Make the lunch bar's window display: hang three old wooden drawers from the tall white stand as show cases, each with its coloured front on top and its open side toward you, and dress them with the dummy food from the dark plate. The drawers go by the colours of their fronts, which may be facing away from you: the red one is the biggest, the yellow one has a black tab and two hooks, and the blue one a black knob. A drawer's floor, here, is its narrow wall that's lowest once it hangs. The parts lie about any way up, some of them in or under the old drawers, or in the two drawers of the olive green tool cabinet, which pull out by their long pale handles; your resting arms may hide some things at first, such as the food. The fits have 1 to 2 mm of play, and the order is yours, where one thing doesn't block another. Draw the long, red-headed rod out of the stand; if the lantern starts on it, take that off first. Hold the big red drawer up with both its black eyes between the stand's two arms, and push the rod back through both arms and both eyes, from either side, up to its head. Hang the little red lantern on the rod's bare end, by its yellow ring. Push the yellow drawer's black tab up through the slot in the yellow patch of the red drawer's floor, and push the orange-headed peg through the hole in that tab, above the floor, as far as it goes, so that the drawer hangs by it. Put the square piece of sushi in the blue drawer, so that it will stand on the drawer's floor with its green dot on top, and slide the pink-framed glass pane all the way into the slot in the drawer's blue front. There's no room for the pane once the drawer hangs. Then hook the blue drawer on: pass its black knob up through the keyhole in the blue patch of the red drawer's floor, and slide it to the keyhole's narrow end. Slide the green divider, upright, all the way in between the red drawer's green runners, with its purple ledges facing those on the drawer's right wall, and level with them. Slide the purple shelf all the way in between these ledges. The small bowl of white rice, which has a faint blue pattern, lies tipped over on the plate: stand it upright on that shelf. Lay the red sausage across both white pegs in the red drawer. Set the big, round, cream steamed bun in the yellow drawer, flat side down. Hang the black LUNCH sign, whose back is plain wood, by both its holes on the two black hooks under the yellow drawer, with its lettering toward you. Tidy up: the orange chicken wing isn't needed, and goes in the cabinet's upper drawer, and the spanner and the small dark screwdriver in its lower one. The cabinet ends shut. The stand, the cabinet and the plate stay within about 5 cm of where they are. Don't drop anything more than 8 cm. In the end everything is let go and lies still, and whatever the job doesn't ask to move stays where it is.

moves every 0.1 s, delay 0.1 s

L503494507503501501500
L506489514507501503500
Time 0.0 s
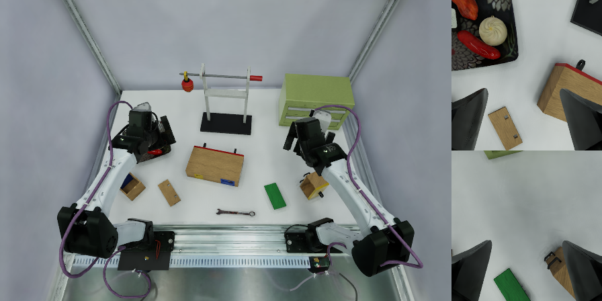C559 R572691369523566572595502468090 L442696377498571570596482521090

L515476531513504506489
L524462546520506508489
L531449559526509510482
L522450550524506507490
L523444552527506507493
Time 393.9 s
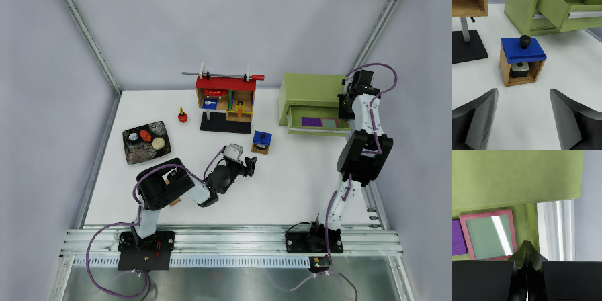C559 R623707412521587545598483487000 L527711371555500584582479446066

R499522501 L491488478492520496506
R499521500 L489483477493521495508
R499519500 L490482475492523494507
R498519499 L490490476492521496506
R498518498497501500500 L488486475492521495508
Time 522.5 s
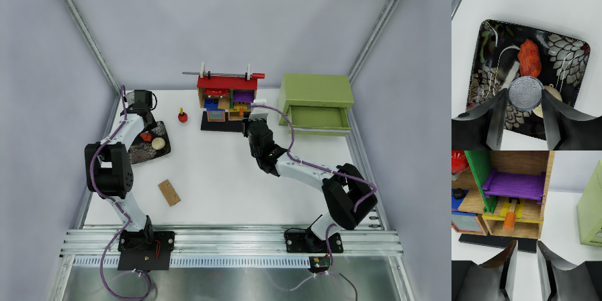C559 R524684395489513598599499512026 L416712403456572553583512554041

R511487486505484501500 L527478496512504503490
R510487487506483501500 L527479495511503503490
R510486487506481501500 L528478494512503503490
R515489485506479501500 L534477491513504504490
R513486488506483501500 L528479493512504503490
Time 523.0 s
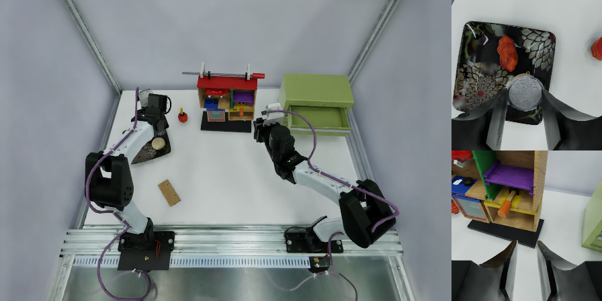C559 R532684390471512595596500529025 L430706401458564564587510548041

R509484487507481501500 L527477494512504502490
R507486487507480501500 L526476494512503502490
R511490486506478500500 L532476492513504503490
R511488488506482500500 L528479493511504502490
R508486487507481500500 L528479493512504502490
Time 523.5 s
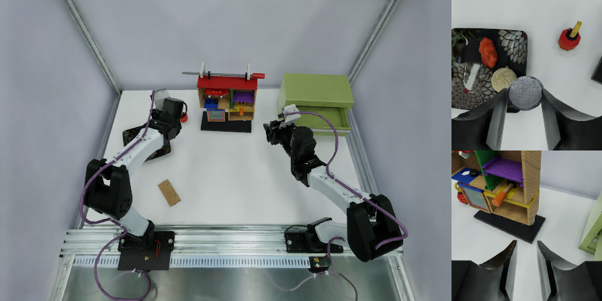C559 R541683387456510589590502544025 L445699399462554575591509540041

R506488485507479500500 L526478494512504502490
R511491484507478500500 L532476493513505503490
R510490486507482500500 L528478494512504502490
R508489484507480500500 L528477495512505503490
R507488483508478499500 L526477496513505503490
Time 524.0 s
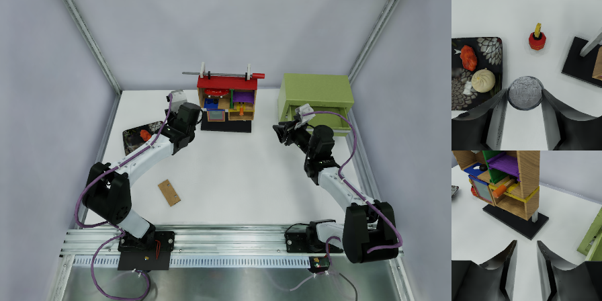C559 R548683385442508581582504558025 L459693398468544584594507532041

R511489482508477499500 L532476495513506504490
R510492486507481499500 L528479496512505503490
R507494485506479499500 L528478498512506503490
R506494484506478499500 L528478500513506504490
R511492483507477499500 L534478501513507505490
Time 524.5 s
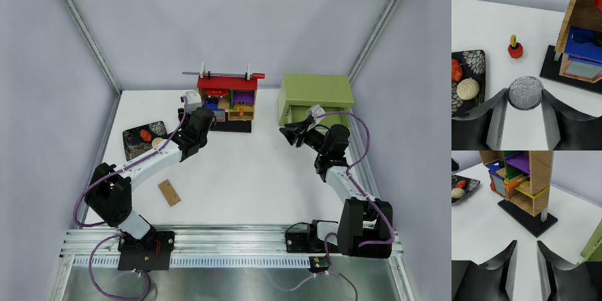C559 R554683381427505569569504573025 L472686396475532591597506525041

R511489486507482498500 L531484501511506504490
R507486490507486498500 L532488503511506505490
R505484494507490498500 L534487505511507505490
R507487498506493498500 L540483506513508505490
R508490501505495499500 L534484505511508504490
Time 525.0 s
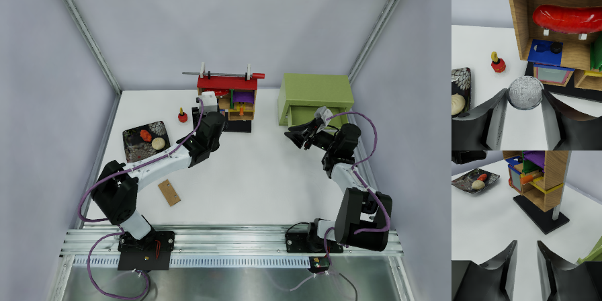C559 R558683377418503557557503582025 L486681396483519597598508516041

R507491502505497499500 L535482506513508504490
R503489501505497498500 L537477507514508503490
R502488500505498498500 L545475508515510503490
R502488501504498499500 L538478506513509502490
R503490501504499499500 L536478507512508502490
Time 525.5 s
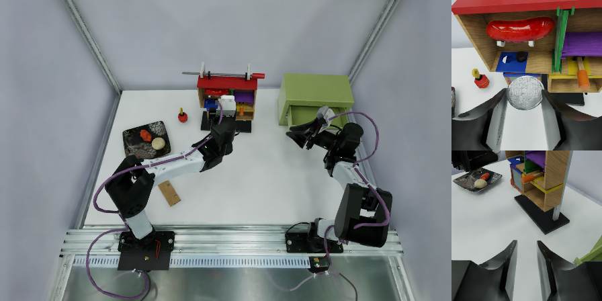C559 R560683378416502555555502584025 L500679397492507599599514506041

R502491501503499499500 L533479507511508502490
R502494500 L535480508510508502490
R501497500 L533485505509508502490
L528489505506507501490
L524490506505506500490
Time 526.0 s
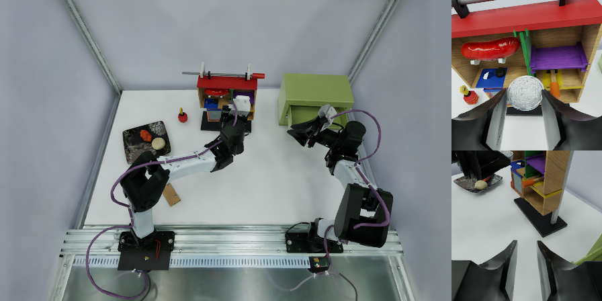C559 R560680378416501554553499584025 L510676399497498600599517503041

L521490507504505500490
L519492506503505500490
L518494505502505500490
L516496503502505500490
L516496504502504500490
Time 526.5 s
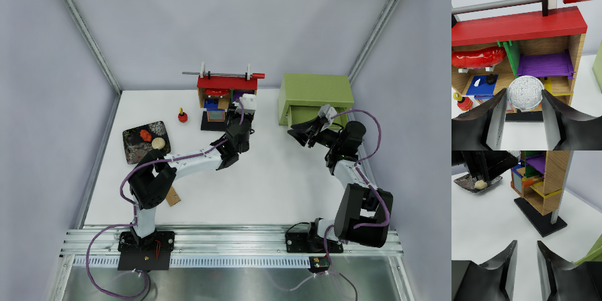C559 R560680378416502553553499585025 L515674401498496600599517502041

L516497504502504500490
L515497504501504500490
L512497502501504501490
L509496501501504501490
L508498501501504501490
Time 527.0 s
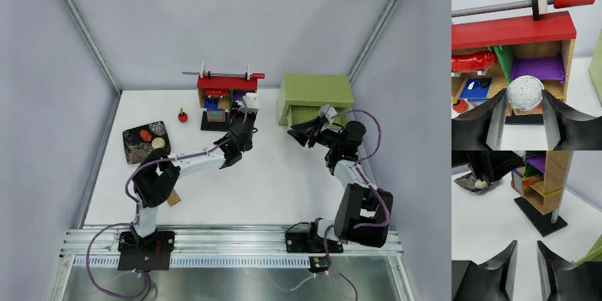C559 R560681378416502553553500585025 L518674403499495600599516502041

L508498501501504501490
L508498501501504501490
L507498501501504501490
L506499501501503501490
L504499500
L503499500
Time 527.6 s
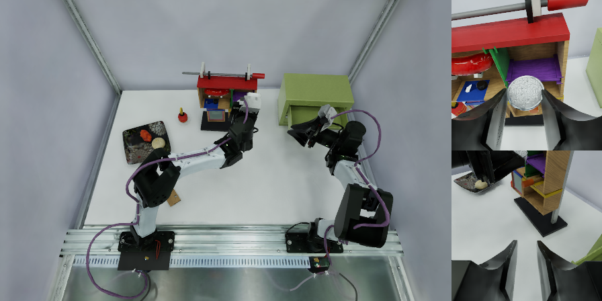C559 R560681378416502553553499585025 L519674403502495600598517499041

L501498500
L500497500
L499497500
L499498500
hold
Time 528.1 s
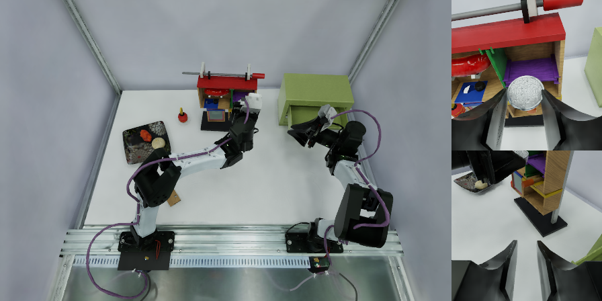C559 R560681378416502553553499585025 L520674403503495600598517498041

hold
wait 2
L498501503499500500490
L498502505
L499502510497500500490
L500503514496501501490
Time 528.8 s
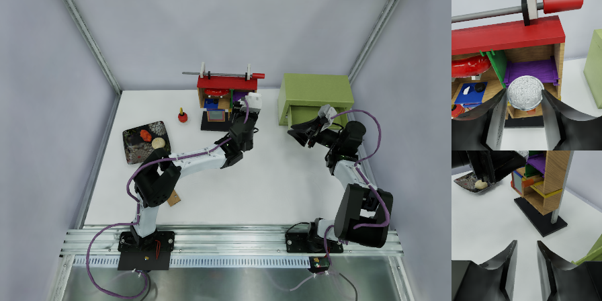C559 R560681378416502553553499585025 L520673403503494600599517498041

L501505517495501501490
L498509520494501502490
L495512522494500502490
L495513522495500502490
L496512520496500502490
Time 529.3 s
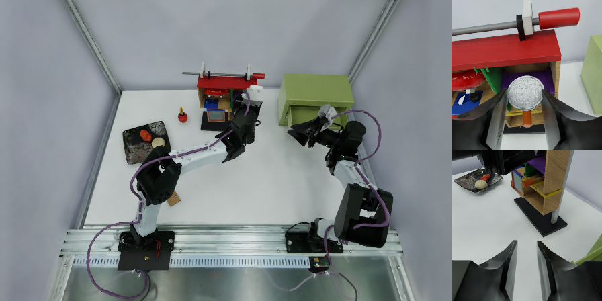C559 R560681378416502553553499585025 L522671408504496600599515497041

L497511519496500502490
L497511518497499501490
L496509517497499501490
L495509515497499501490
L495510514497499501490
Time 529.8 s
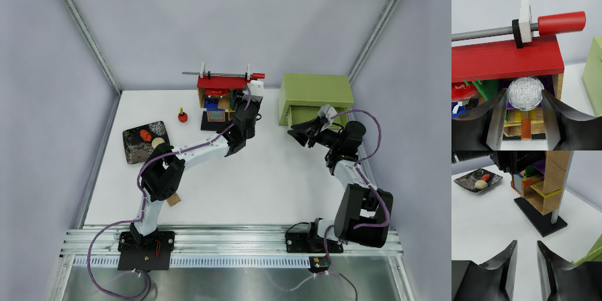C559 R560681378416502553553499585025 L522672413504497600599516496041

L494509514
L494509512
L494511511
L494511511
L494510510
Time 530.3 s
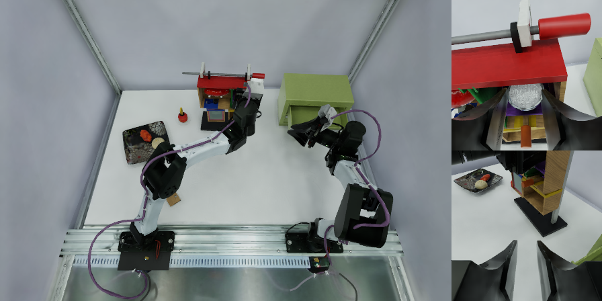C559 R560681378416502553553499585025 L523672415504497600599516496041

L494510509
L493509508
L493508507
L493507506
L493507506
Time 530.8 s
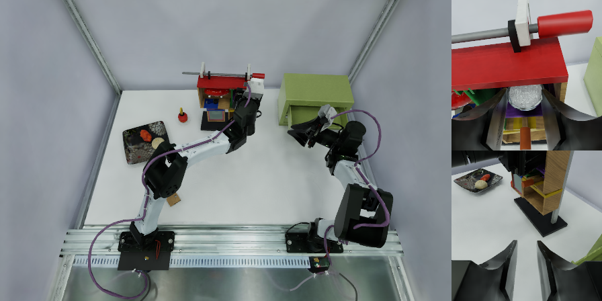C559 R560681378416502553553499585025 L523673416504497600599516496041

L494507506
L496506504
L499504501
L501501499
L501499499
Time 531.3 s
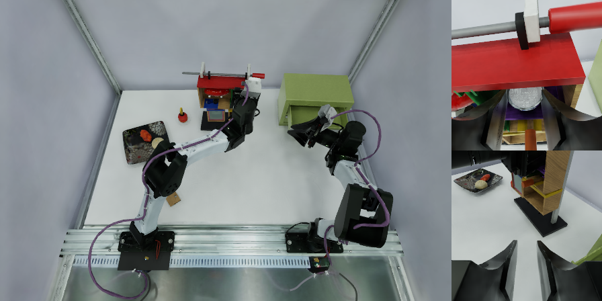C559 R560681378416502553553499585025 L521675418503500600599517497041

L501498499
L501498499
L501498499
L501498499
L501498499
L501498499
L501498499
L501498499
L501498499501500500514
L500498500501500500514
L499499500500500500514
hold
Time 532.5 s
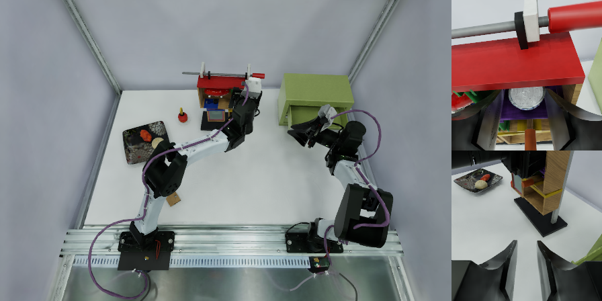C559 R560681378416502553553499585025 L521675418503500600599517497052

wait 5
L501499498
L502499495
L501499493
L499499491
L499499487
L498500484
L496500478501499499500
L494496474
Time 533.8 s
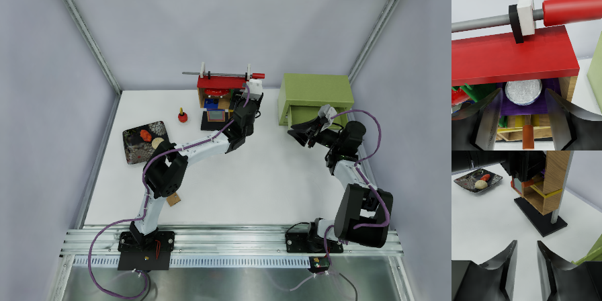C559 R560681378416502553553499585025 L521677417504500600598517496053

L492496466500498499500
L491497461
L477503466497494497500
L463507472495491495500
L457507481494489493500
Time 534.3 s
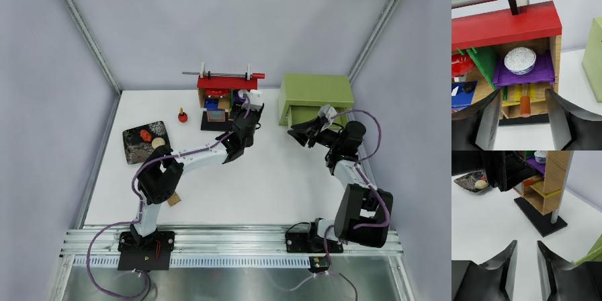C559 R560681378416502553553499585025 L521678406505502600598517495053

L452510485493488493500
L448514488491487494500
L442521489490486495500
L451519492491488497500
L451520490491488497505
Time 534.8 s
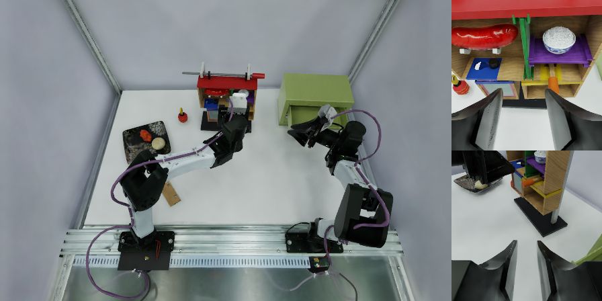C559 R560681378416502553553499585025 L508680401496509600600509503053

L451520489491488497505
L444524487489487497500
L452519490491488498500
L452519490491488497500
L451522490491488497500
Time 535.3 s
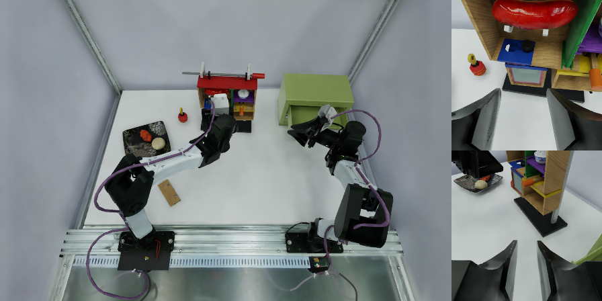C559 R560681378416502553553499585025 L494684399487518597599504513058

L444527488489487498500
L440527490488487497500
L441526490488487496500
L444527490488488496500
L446530491488489496500
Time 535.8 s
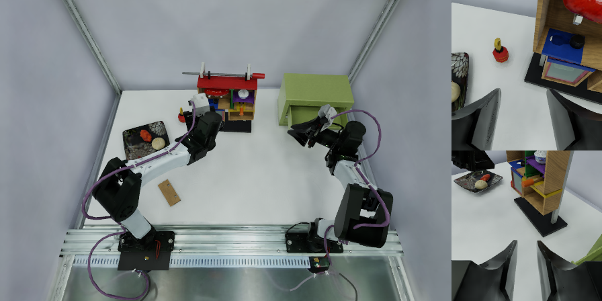C559 R560681378416502553553499585025 L477689398475528593596499526058

L447531491487490496500
L447531492487490496500
L448530493487490496500
L449529494488490496500
L450530494488490496500
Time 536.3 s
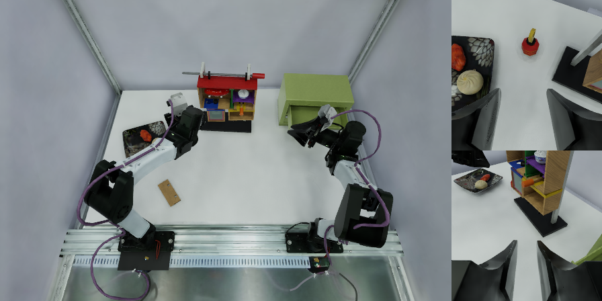C559 R560681378416502553553499585025 L458696400466540585592497539058

L464525492490493497500
L464525492490493497500
L463527493489493497500
L454530495488491496500
L462527494489492498500
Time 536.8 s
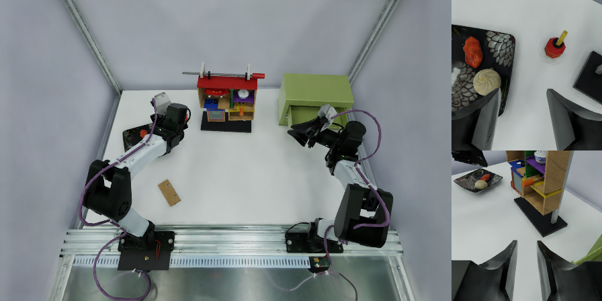C559 R560681378416502553553499585025 L444701401461549578588494548058

L466530495489492498500
L468533497489493497500
L462535500489491496500
L466527499491492497500
L472524499493493497500
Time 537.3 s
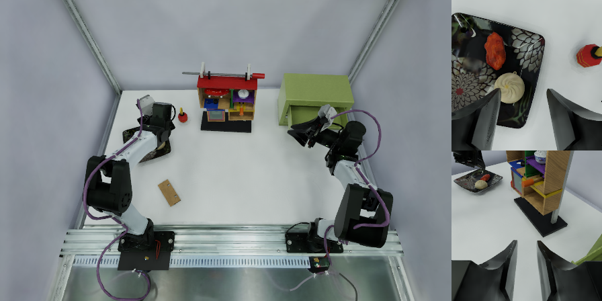C559 R560681378416502553553499585025 L430710402455558568582496557058

L479521500494495498500
L479522501494495498500
L477522501495494498500
L480519500496495499500
L485514501497496499500
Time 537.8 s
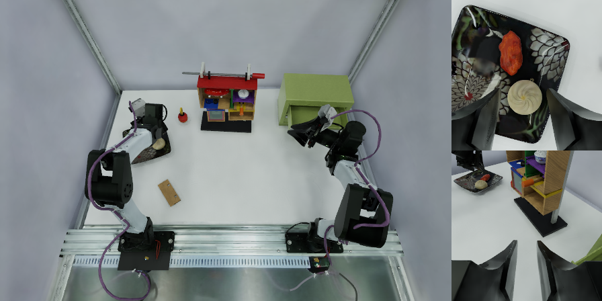C559 R560681378416502553553499585025 L422717402454564561578497562058

L487511501498496499500
L488511501498496500500
L488510500498496500500
L488509501498496500500
L487509501498496500500
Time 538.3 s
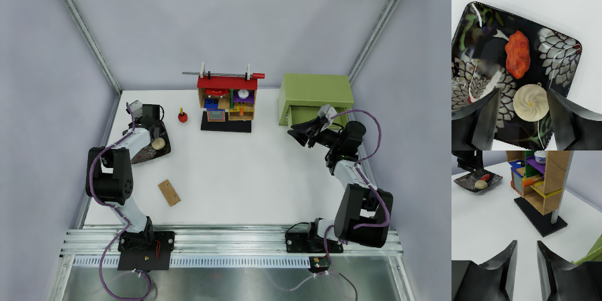C559 R560681378416502553553499585025 L419720402453566558577498564058

L488508501499496500500
L491507499499497500500
L493506499
L494505499
L494505499
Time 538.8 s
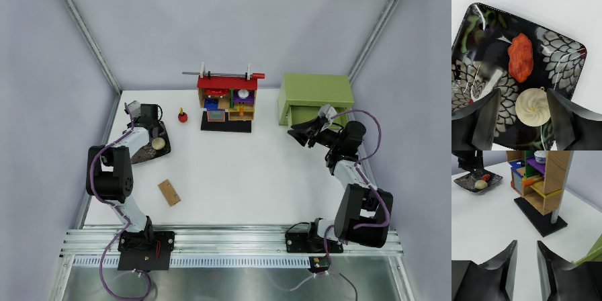C559 R560681378416502553553499585025 L417721402453567558576498565058

L494505498499497501500
L494505498
L496504498
L496502498
L497501499
